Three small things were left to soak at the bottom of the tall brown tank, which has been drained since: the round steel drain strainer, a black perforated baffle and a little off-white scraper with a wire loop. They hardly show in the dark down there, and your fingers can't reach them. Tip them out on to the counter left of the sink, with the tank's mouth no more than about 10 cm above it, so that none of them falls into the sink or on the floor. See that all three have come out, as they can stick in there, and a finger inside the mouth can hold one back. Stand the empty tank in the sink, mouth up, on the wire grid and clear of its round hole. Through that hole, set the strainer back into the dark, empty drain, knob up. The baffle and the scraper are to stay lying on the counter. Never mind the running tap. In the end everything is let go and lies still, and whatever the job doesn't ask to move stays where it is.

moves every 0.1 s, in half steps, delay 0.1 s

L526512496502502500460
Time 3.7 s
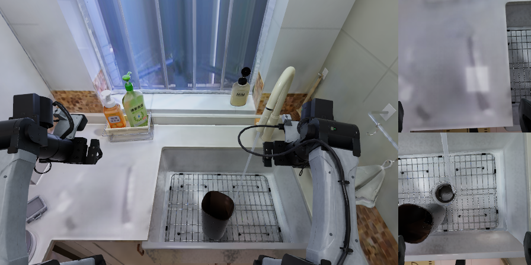C547 R564627337498591542600504496098 L417623339499587549600503498098

L552524493504504500460
L571530485508504499469
L573524481512500499487
L569522479512496497494
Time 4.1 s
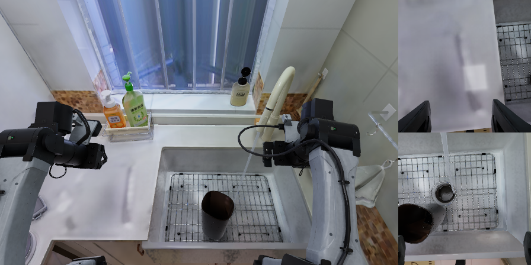C547 R564627337498591542600504496098 L426629338503587549600502491050

L541514487508492497500
L539516489506492498500
L549520491510494499500
L565526486510498499500
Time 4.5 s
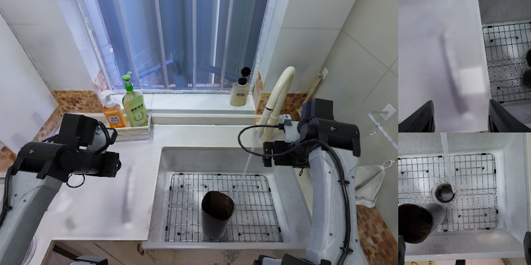C547 R564627337498591542600504496098 L439635336505586552599502488047

L539514487510494499500
L538514491510490499500
L548518493512492497500
L563524490512496497500
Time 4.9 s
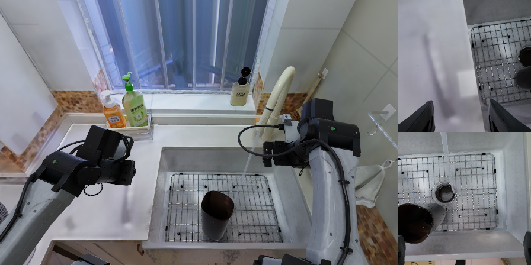C547 R564627337498591542600504496098 L448639334506584553599502486047

L538514491508492497500
L536514494510492497500
L548518495512492497500
L563528490510496497500
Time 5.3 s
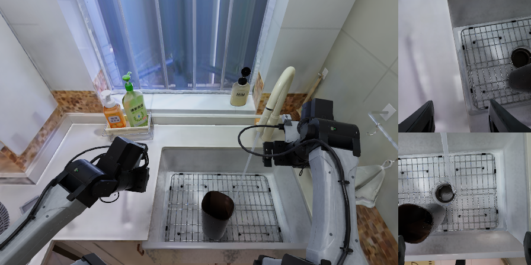C547 R564627337498591542600504496098 L458643332508583556599502484047

L540518495508494499500
L540522499508492499500
L550524499510494499500
L566534496510496499500
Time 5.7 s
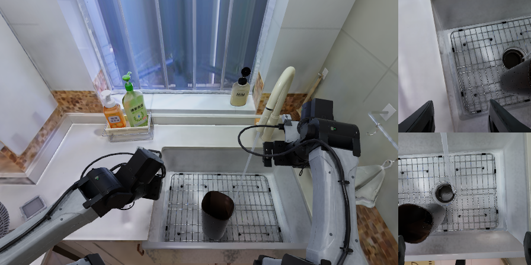C547 R564627337498591542600504496098 L468647330510581558598501481047

L540524499506494500500
L540524499508494499500
L552522499510496497500
L568534493510498499500
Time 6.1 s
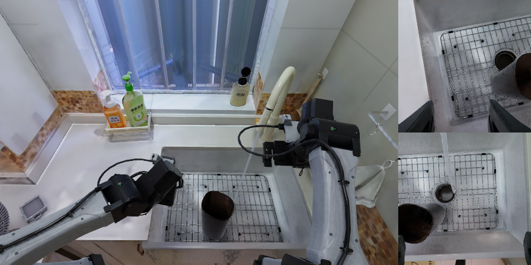C547 R564627337498591542600504496098 L479653328512578561598501479047

L542526497506496502500
L542524497508496501500
L552522499510496497500
L568532493510500499500
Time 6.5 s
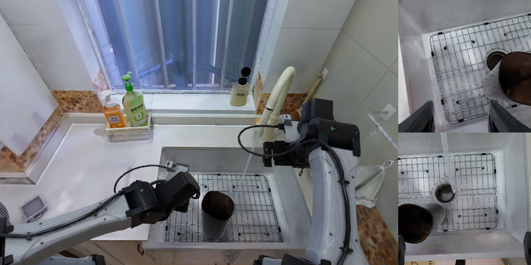C547 R564627337498591542600504496098 L489658327514577562597501477047

L544524497508498499500
L546522497508498499500
L556520498510498497500
L572530495510500499500
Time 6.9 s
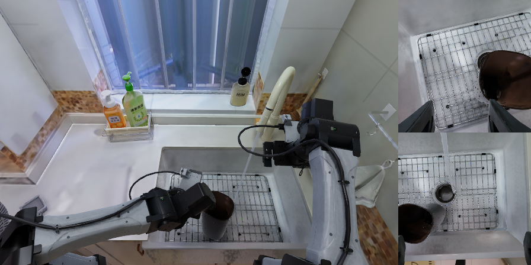C547 R564627337498591542600504496098 L497663325515576563597502475047

L552514501510498497500
L558502502512498493500
L570498503513498489500
L586508498513500491500
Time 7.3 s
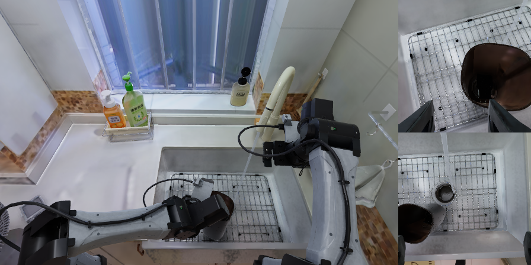C547 R564627337498591542600504496098 L507671323515575565596504473047

L560504502512500495500
L558500504512500493500
L563494506511498491500
L568498501511500491500
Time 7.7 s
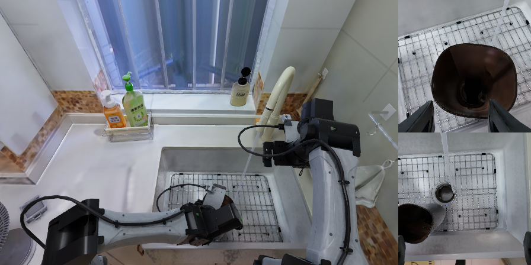C547 R564627337498591542600504496098 L516675322517573566596504471047

L558500500510500493500
L548496503510500493500
L536488506508498493500
L532486506508498493500
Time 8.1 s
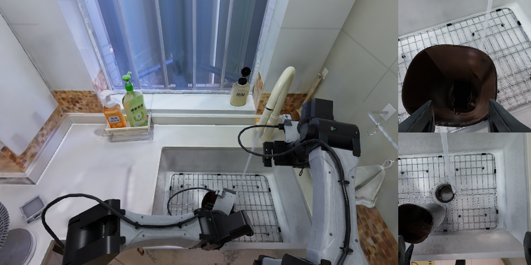C547 R564627337498591542600504496098 L522678321518572567595505469047

L532486506508498493500
L532488506508498493500
L534490504508498493500
L532488504508498493500
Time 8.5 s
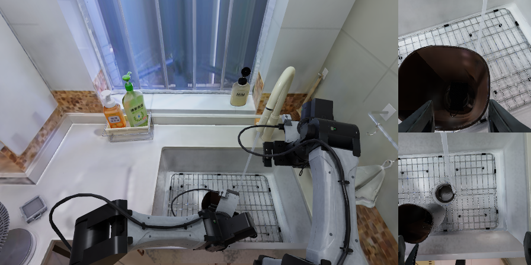C547 R564627337498591542600504496098 L525680320518571568595505469047

L534488504507498491500
L530486506507498491500
L524484506508498493500
L520482507506498494500
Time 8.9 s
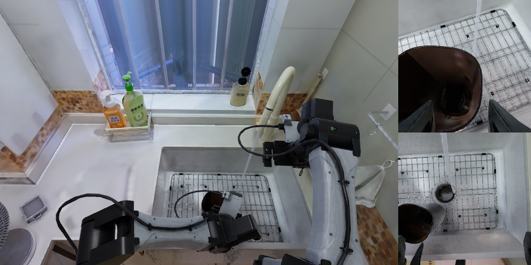C547 R564627337498591542600504496098 L527681320519571568595505469047

L520480507506498494500
L518482507506498494500
L516482507506498494500
L516484507506498494500
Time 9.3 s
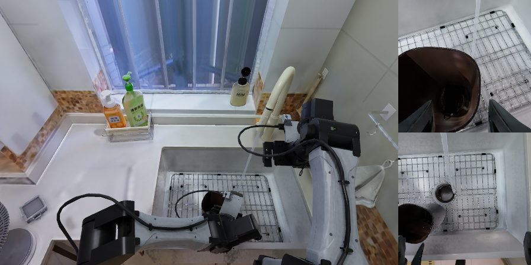C547 R564627337498591542600504496098 L528680320519570568595504469047

L516484507506498494500
L514484505506498496500
L514484505506498496500
L515484507506498496500
L514484505506498496500
L514484505506498496500
L514486505506498496500
L515484507506498496500
L514484505506498496500
L514484505506498496500
L515484507506498496500
L515484507506498496500
L514486505506498496500
L514486505506498496500
L514486505506498496500
L515486507506498496500
L515486507506498496500
L512486505504498496500
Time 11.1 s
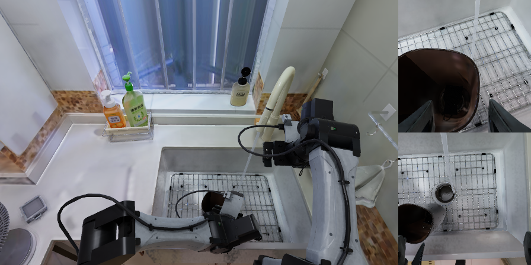C547 R564627337498591542600504496098 L528680320519570569595505469047

L512486505504498496500
L512486505504498496500
L510488503
L510490503
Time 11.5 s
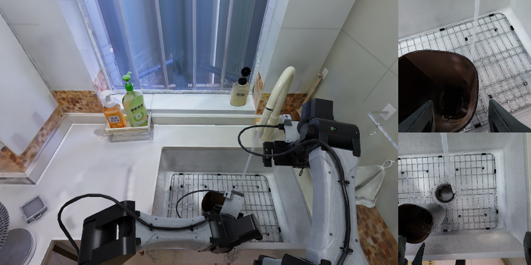C547 R564627337498591542600504496098 L529680320519569569595504469047

L510490503
L521510519
L532530536
L539548548
L532550552
L527540550
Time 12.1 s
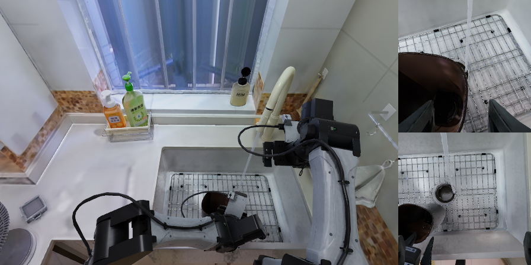C547 R564627337498591542600504496098 L534688325520568570595503470047

L523532541
L520526531
L516524527
L514520523
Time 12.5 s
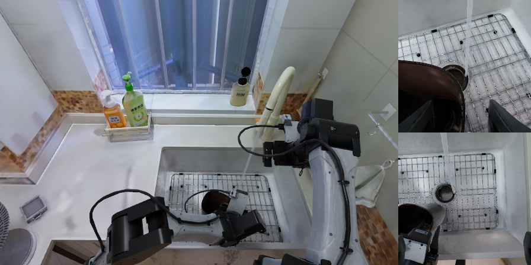C547 R564627337498591542600504496098 L536693328520568571595503470047

L511508519
L509506519
L511506519
L509510521
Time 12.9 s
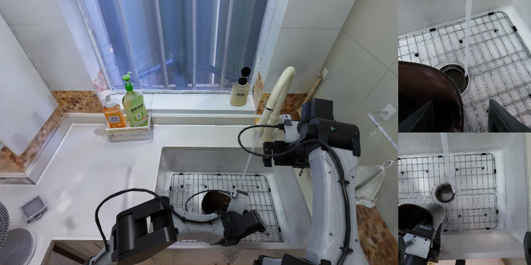C547 R564627337498591542600504496098 L537696330520568570595503470047

L507514520
L505520518
L503520514
L501518512
